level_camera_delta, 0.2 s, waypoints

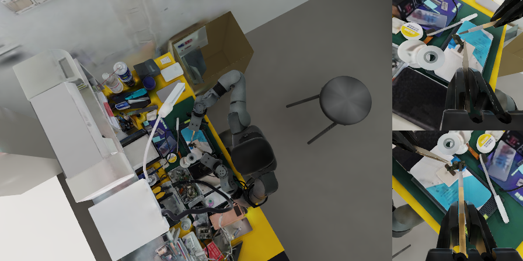R -7 1328 235, -16 83 -54, -95 1 30, 7. L 41 1337 112, -52 62 59, 60 -23 77, 8. Camera 1422, 0 99 17, 100 0 0

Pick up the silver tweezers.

R501501500500501500493 L498503500500500500492
